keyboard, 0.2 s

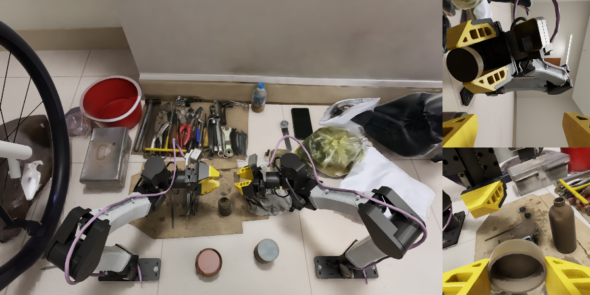R 49 821 355, -97 22 10, 15 26 95, 38. L -27 758 332, 100 0 1, 0 -100 0, 67. Camera 994, -1 86 51, 100 1 0

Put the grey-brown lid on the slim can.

R> a1 r10 s6 i7 q4 j5 x38 L> x1
